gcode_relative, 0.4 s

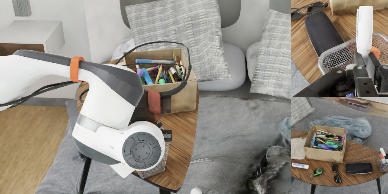R 689 -118 111, 4 87 -50, 100 -6 -1, 11. Camera 656 -1123 820, 3 86 -52, 100 -4 -1

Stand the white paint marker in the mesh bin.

G91 G1 X-0.4 Y0.0 Z-0.1 A0.0 B0.0 C0.0 S0.0
